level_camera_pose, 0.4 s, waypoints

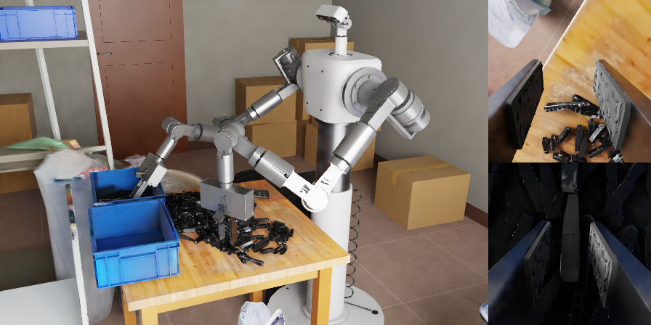R -438 836 1895, -56 80 -23, -37 1 93, 26. L -50 755 1404, 2 100 4, -82 -1 57, 35. Camera 906, 0 34 94, 100 0 0
R391709724444580477463501593026 L488689601502600504418499557035

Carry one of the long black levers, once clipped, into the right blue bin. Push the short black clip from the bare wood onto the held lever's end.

R391707724444580477463501593041 L488689600502600504418499557033
